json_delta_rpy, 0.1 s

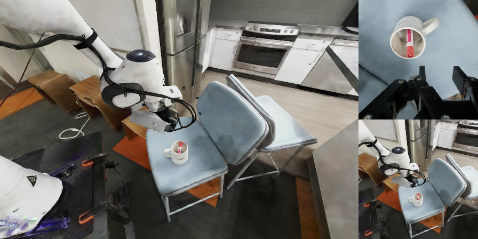R 505 61 243, 15 9 -98, -61 79 -2, 44. Camera 390 -323 695, 30 64 -71, 90 -44 -1

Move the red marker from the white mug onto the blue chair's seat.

{"arm": {"position": {"x": 5.0, "y": -3.4, "z": -8.7}, "rotation": {"roll": 0.3, "pitch": 0.0, "yaw": 1.3}, "grip": 0.43}}
